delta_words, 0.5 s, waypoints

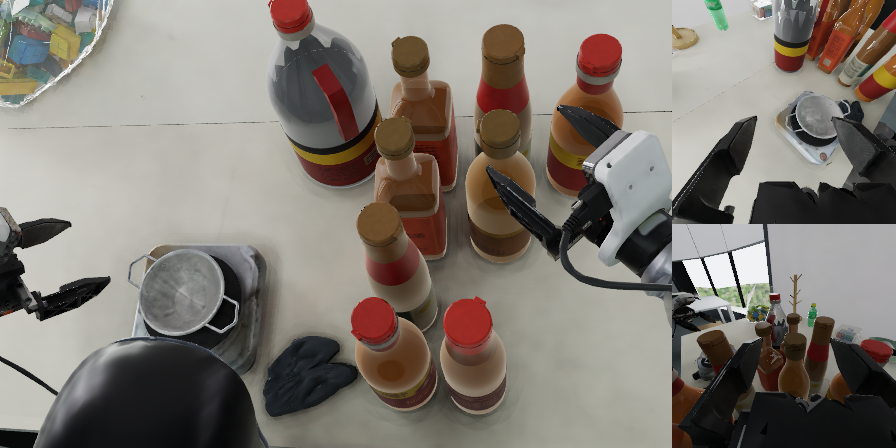R 48 571 303, -63 4 77, 77 1 63, 73. L -395 672 283, 66 56 50, 64 -7 -76, 81. Camera 840, -18 90 39, 98 19 0

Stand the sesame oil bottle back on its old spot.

R left 15 down 25 away 20 tipaway 0 open 1 L right 0 tipaway 0 open 1
